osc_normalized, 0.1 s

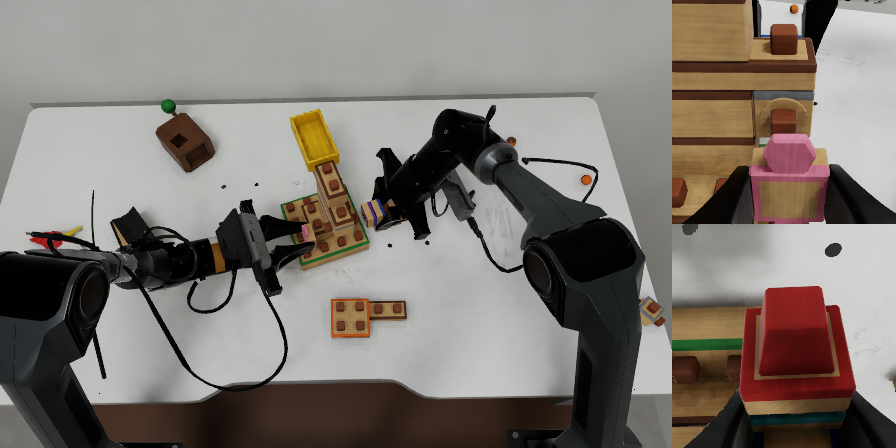R 387 -71 86, -13 45 -88, -95 -30 -2, 31. L 339 60 111, 31 -91 -29, -94 -33 1, 31. Camera -1 4 850, 44 0 -90, -2 -100 -1

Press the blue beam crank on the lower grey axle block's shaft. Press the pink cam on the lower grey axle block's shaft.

[0.000, -0.001, -0.004, 0.000, 0.000, 0.000, 1.00, 0.004, -0.016, 0.000, -0.006, 0.001, -0.008, 1.00]
